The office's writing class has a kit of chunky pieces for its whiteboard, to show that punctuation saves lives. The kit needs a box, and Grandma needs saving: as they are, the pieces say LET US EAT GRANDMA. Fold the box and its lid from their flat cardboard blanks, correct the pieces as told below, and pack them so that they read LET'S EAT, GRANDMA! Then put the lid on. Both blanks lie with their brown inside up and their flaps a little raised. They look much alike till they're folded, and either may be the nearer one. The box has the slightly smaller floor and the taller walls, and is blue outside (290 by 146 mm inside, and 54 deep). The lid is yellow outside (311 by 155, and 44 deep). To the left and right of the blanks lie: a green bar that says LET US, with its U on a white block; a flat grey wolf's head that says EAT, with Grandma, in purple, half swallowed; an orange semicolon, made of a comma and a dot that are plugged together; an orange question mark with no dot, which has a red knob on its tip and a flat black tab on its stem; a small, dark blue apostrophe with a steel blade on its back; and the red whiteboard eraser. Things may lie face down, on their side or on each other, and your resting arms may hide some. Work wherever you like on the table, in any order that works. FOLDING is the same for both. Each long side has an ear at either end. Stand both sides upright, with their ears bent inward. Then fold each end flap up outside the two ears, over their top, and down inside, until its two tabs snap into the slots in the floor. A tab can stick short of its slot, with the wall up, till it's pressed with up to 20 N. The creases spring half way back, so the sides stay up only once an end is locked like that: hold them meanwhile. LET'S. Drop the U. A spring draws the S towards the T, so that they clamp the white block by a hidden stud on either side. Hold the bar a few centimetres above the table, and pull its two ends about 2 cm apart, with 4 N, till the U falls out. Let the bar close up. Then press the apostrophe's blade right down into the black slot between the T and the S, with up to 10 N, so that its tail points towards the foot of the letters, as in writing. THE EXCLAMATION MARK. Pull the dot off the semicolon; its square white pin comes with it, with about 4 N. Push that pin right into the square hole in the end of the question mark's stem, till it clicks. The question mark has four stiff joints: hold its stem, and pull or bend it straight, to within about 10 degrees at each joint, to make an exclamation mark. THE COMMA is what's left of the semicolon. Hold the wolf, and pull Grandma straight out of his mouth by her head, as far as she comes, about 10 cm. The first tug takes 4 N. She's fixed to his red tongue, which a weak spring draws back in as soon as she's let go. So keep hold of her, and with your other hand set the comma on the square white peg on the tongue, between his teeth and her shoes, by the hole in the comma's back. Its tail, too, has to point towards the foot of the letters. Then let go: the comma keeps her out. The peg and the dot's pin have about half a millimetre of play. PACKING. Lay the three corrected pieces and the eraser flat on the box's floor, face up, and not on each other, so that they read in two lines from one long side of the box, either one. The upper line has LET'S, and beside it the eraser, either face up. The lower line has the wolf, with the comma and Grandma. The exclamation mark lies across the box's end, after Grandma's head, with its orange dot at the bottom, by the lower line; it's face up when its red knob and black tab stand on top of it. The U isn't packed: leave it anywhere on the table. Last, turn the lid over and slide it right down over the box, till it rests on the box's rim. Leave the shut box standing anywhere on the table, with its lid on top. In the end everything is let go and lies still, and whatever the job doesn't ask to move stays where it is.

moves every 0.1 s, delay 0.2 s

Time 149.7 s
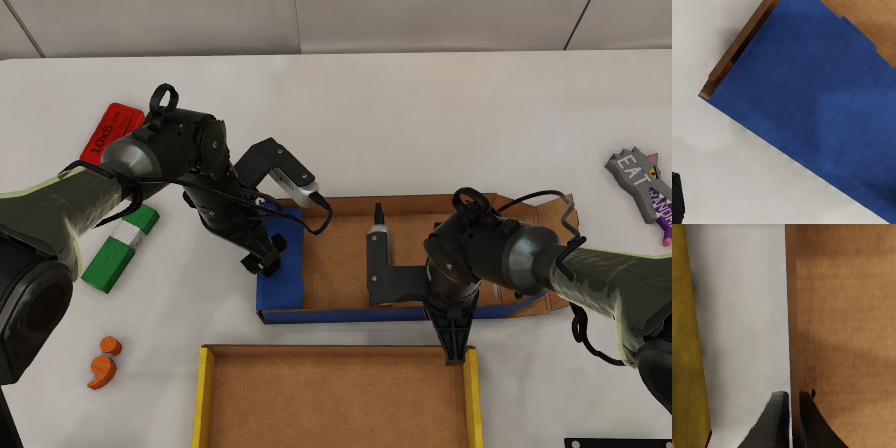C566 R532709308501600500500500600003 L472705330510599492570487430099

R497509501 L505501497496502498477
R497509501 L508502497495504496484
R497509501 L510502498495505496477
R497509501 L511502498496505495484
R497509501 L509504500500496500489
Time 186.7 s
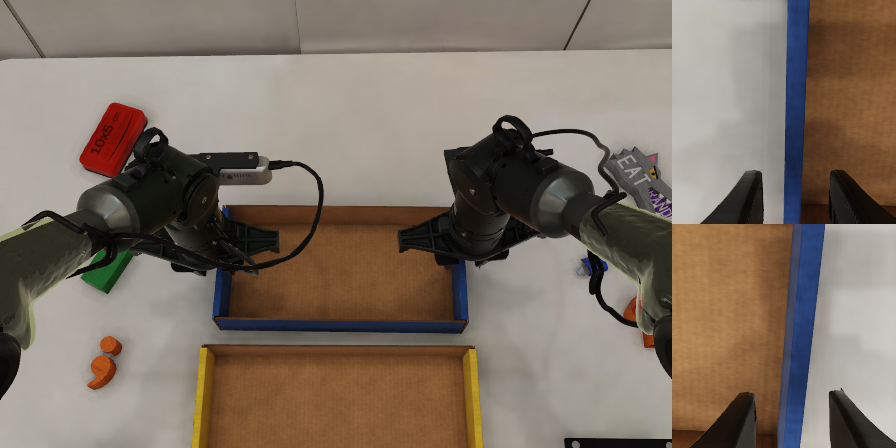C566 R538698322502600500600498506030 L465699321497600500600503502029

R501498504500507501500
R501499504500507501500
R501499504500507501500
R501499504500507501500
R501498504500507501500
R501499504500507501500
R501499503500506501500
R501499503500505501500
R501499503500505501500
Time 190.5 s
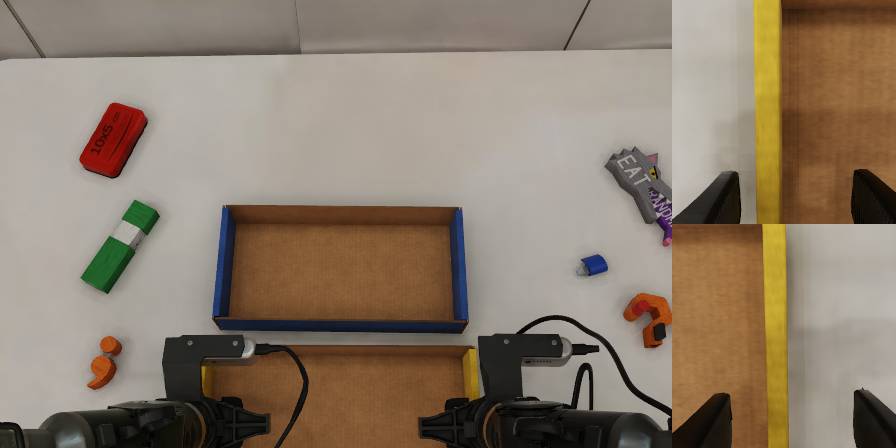C566 R542706275501598521600499499049 L463710277500598520600499501049

R502513500 L497504498500502502500
R503512500 L497504498500503502500
R503511500 L497504498500503502500
R503508500 L496504498500503502500
R503505500 L496504498500503502500
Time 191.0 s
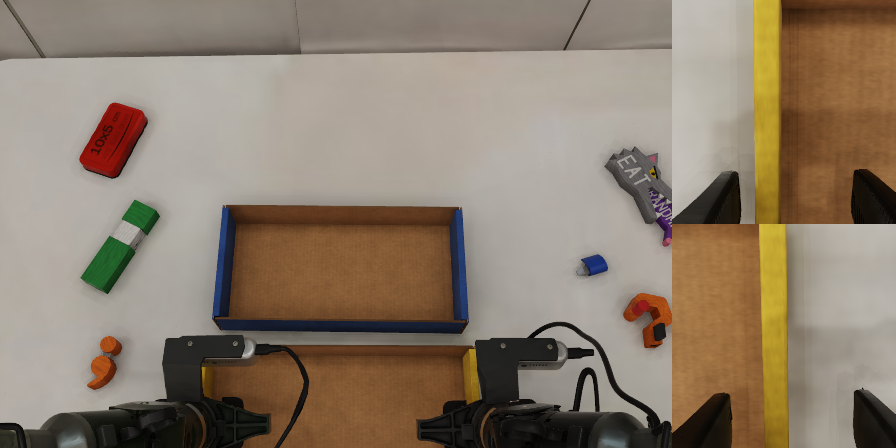C566 R542710276501598521600499499049 L464710277500598520600499502049

R504504500 L496504498500503502500
R504503500 L497504498500503502500
R504503500 L497504498499503502500
R504503499 L497504498499502502500
R504503499 L497504498499502502500
R504503500 L497504498500502502500
R504503500 L497504498500503502500
R504503500 L497504498500502502500
R504503499 L497504498499502502500
R504503499 L497504498499503502500
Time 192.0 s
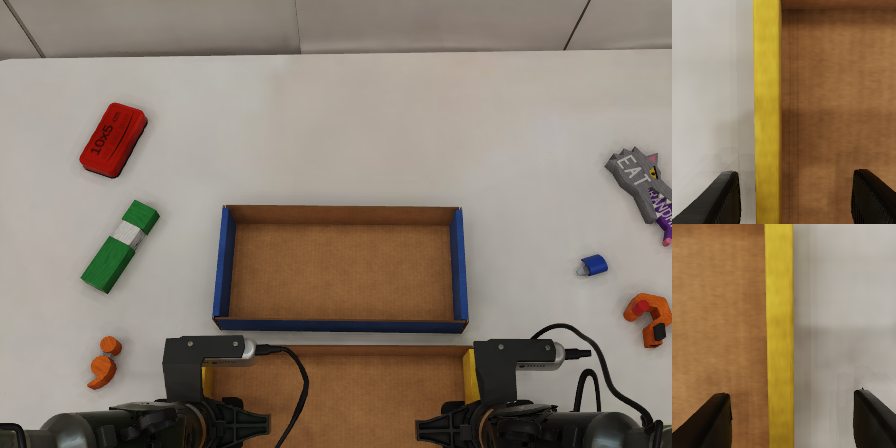C566 R541710276500598521600500500049 L464710277500598521600499502049

R504503500 L497504498499503502500
R504503500500502499460 L497504498500503502460
R504503500500502499460 L497504498500502502460
R504503500499502499465 L497504498499502502465
R504504500499503499485 L497504498499502502485
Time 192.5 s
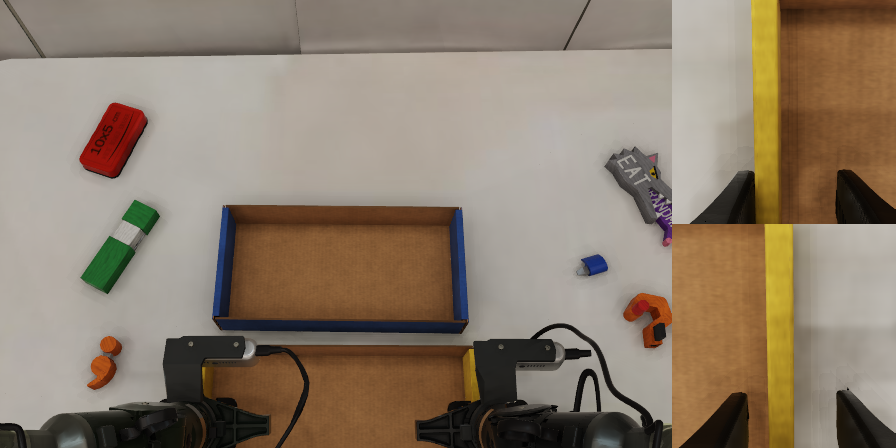C566 R541710276500598522600500500016 L463710277500598521600499501015

R502503499499502499492 L500504498499502500493
R502503499499501499492 L500504498500502500493
R502503499500501499492 L500504498500502500493
R501503499 L500504498
R501503500 L499504499
R501503499 L499504499
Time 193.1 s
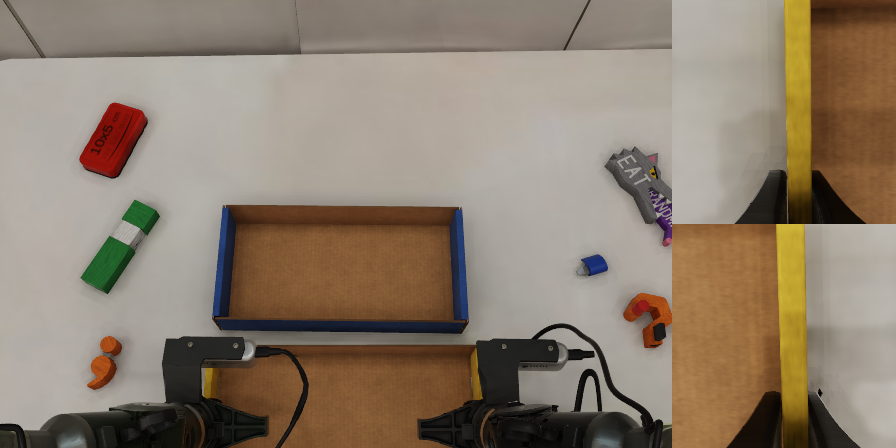C566 R542710276502598522600499498009 L463710277499598521600501500008

R501503499 L499504498
R501503500 L500504498
R501503500 L499504498
R501503500 L499504498
R501503499 L499504499
R502503499 L499504499
R502503500 L499504498
R502503500 L500504498
R502503500 L500504498
R502503500 L499504498
R501483500 L500484499
R500463500 L500464499
R500451503 L501451503
R501449505 L502450506
R501462518 L501464520
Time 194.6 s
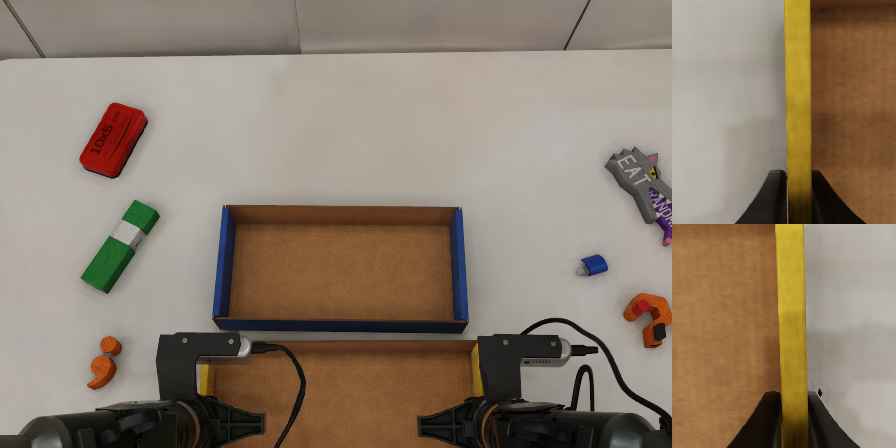C566 R542702276502597522600499498009 L462701278499598521600501500008

R500474531 L502476532
R500486525 L503488526
R500493528 L503495529
R501497534 L503500534
R501498533 L503501533
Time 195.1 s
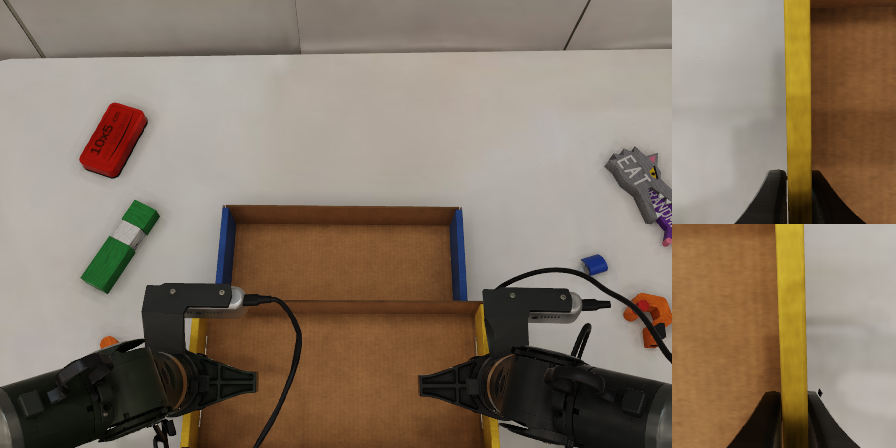C566 R541692285502598522600499498009 L462691287499598521600501500008

R501499536 L503501536
R500499539 L503501539
R500499535 L503501535
R501499536 L503501537
R501499539 L503501540501501500493
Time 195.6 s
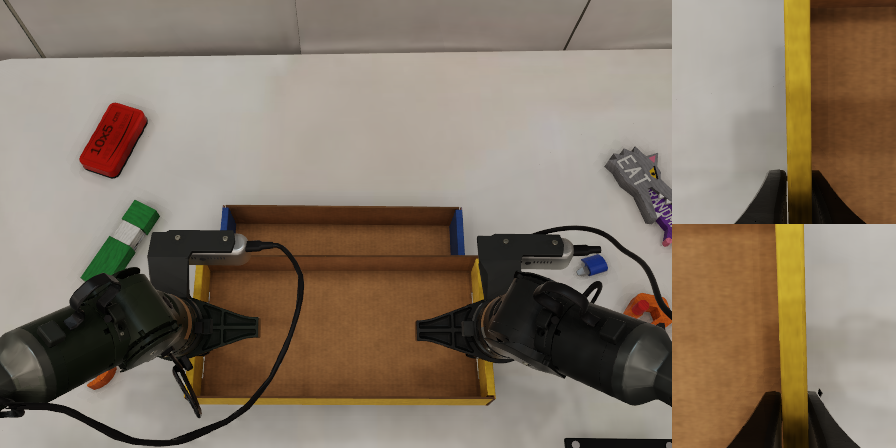C566 R541692300502598521600499498009 L462691302499598520600502500008

R501498535 L503501536
R501498537501500501492 L503501537
R501498539 L503501540
R501499535 L503502536
R501499536 L502502538
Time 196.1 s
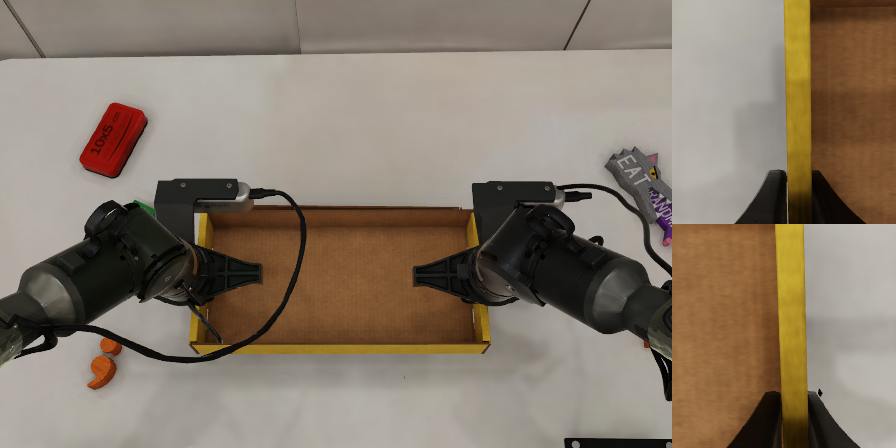C566 R541692316502598521600499498009 L462691318498598520600502500008

R501498539 L502501540
R500498535 L502500536
R500497536 L502501537
R501497539 L503501539
R501497534 L503501534
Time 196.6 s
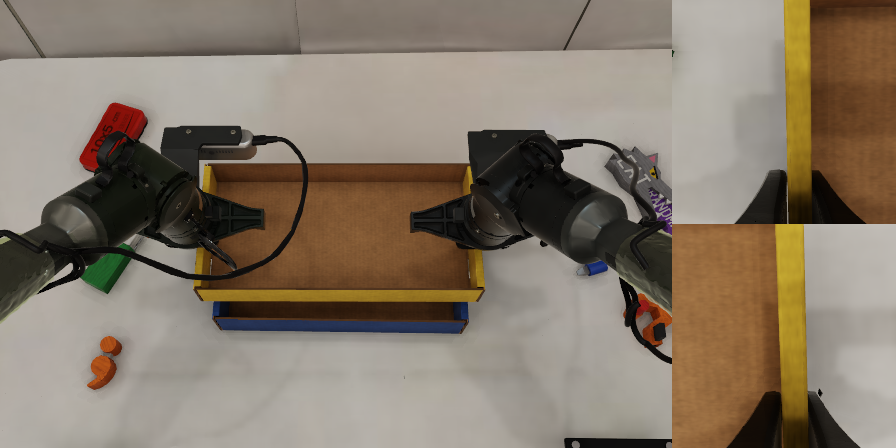C566 R541692330501598521600499498009 L462691331498598520600502500008

R501496535 L503500535
R500496538 L503500538
R500496534 L503500535
R500497536 L503501536
R501497538 L503501538
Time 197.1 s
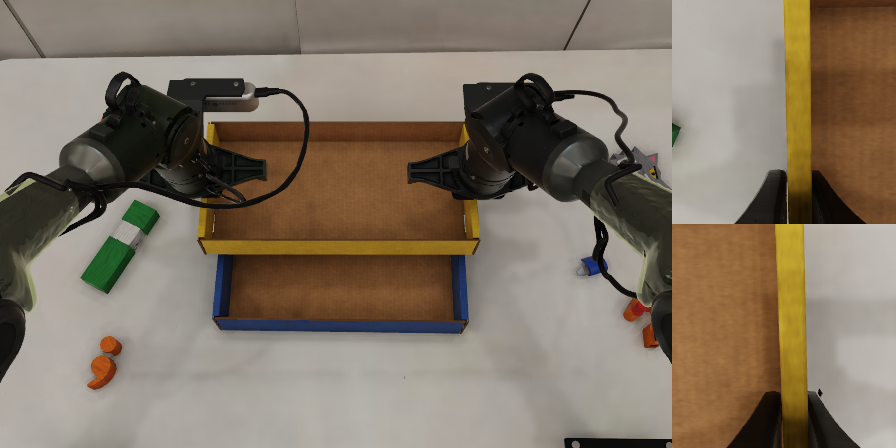C566 R541692345501598521600499498009 L462691347498598520600502500008

R501496534 L503500533
R501499533 L503503533501501499493
R501501535500500500492 L503506535
R501511530 L504514530
R501519521 L504522523
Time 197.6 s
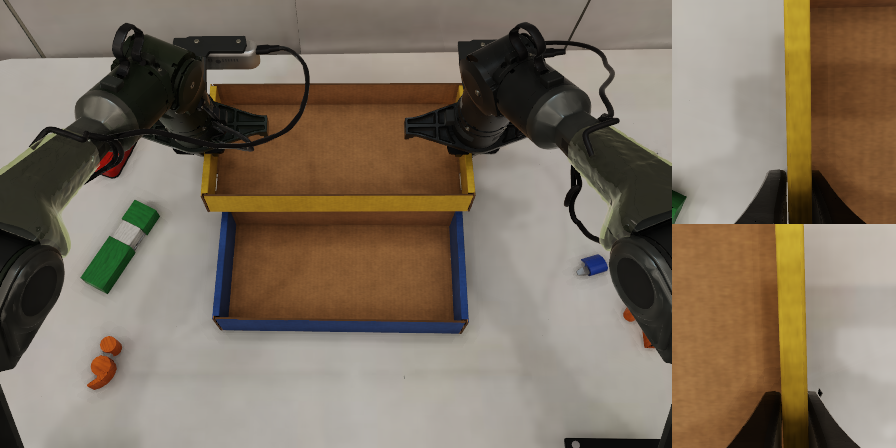C566 R541694362502598521600499498009 L462692362498598520600502500008

R501524510 L503528512
R502524506 L503527508
R501521504 L504523506
R502513502 L504516505
R502511502 L504514504
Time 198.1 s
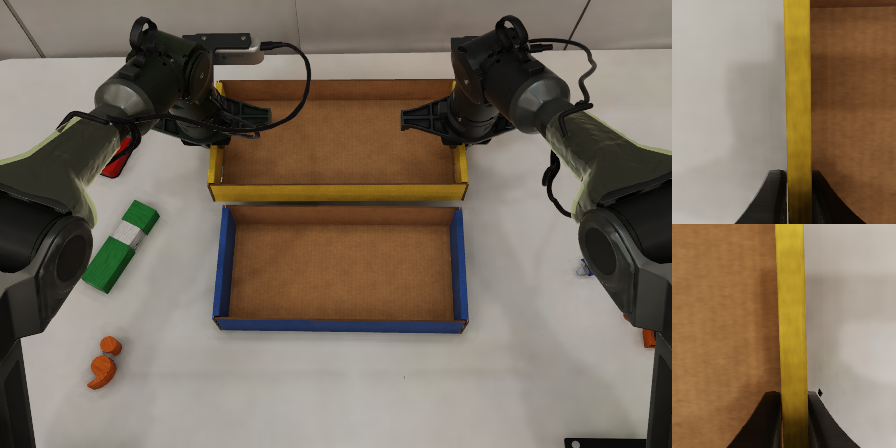C566 R541704365502598520600499498009 L461702366498598518600502500008

R502510502 L503512504
R502510502 L503513504
R502510501 L503512504
R502509502 L503511505
R502508502 L503511504
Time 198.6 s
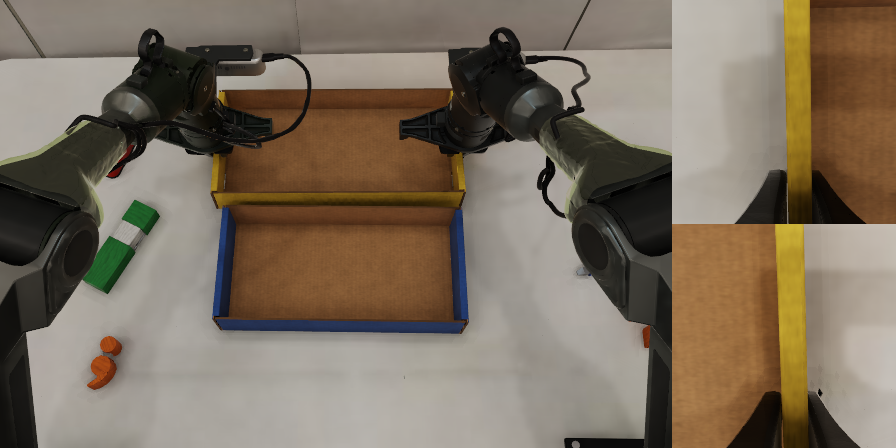C566 R541708365502598520600499498009 L461707366498598518600502500008

R502508502 L503511504
R502506501 L503508504
R502503501 L503505504
R503502501 L503504503
R503502500 L503504503
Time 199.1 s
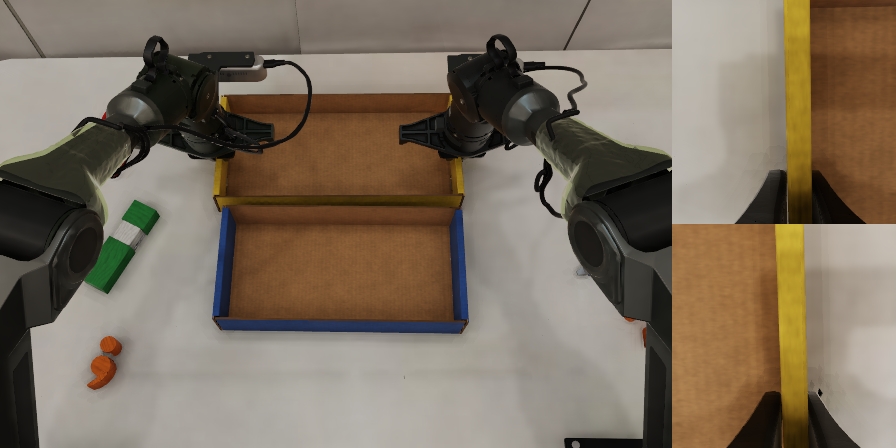C566 R541710365502598520600499498009 L461709366499598519600501500008

R502502500 L503503503
R502502500 L503503502
R502502500 L503503502
R503502500 L503503502
R502502500 L503504502
R502502500 L503503502
R502502500 L502503502
R503502499 L502503502
R503502499 L503503502
